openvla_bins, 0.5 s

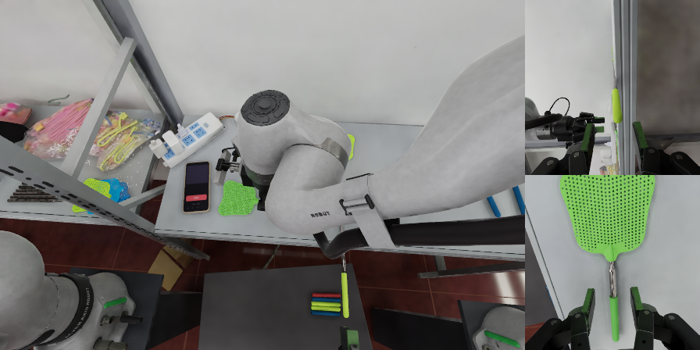R 14 55 640, 3 44 90, 15 -89 43, 45. L 194 358 543, 7 -90 43, 2 43 90, 46. Camera 659, -3 -43 -90

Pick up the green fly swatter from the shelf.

129 136 145 128 128 128 127 128 128 128 128 128 128 128
